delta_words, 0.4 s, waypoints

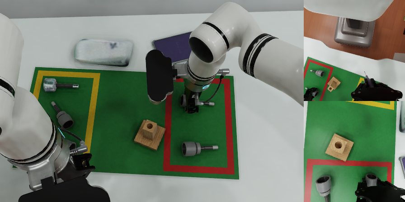R 88 739 346, -1 99 13, -4 -13 99, 31. L -127 539 114, 0 100 0, -95 0 -32, 10. Camera 763, 0 91 42, 100 0 0

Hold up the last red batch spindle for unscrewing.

R up 46 near 7 tipaway 0 close 31 L near 1 cw 39 close 10
